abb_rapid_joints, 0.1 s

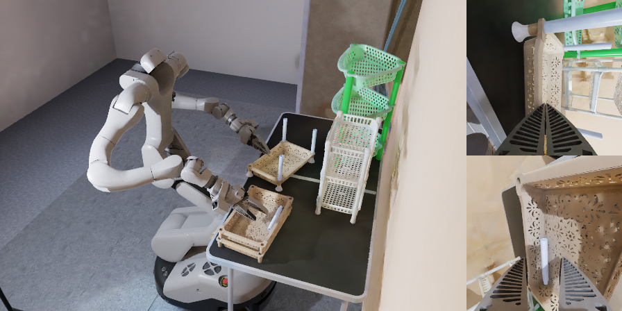R joints -102 -58 -1 -134 154 30 -41, 549 -241 104, 74 24 -63, -67 8 -74, 64. L joints 127 14 -26 -121 -115 36 16, 438 269 58, 87 -34 -36, 35 -11 93, 0. Camera 886 -1462 1253, -28 77 -56, 94 34 0
T_ROB_R: MoveAbsJ [-102.0,-58.0,-1.3,-133.5,154.4,29.9,-40.8], vmax, fine, tool0;
T_ROB_R: g_MoveTo 64.1;
T_ROB_L: MoveAbsJ [127.0,13.8,-26.4,-120.8,-115.3,35.8,15.7], vmax, fine, tool0;
T_ROB_L: g_MoveTo 0.0;

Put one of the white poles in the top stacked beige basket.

T_ROB_R: MoveAbsJ [-102.1,-58.0,-1.1,-133.2,154.3,29.2,-40.3], vmax, fine, tool0;
T_ROB_R: g_MoveTo 65.2;
T_ROB_L: MoveAbsJ [127.2,13.7,-26.4,-120.6,-114.9,35.5,16.3], vmax, fine, tool0;
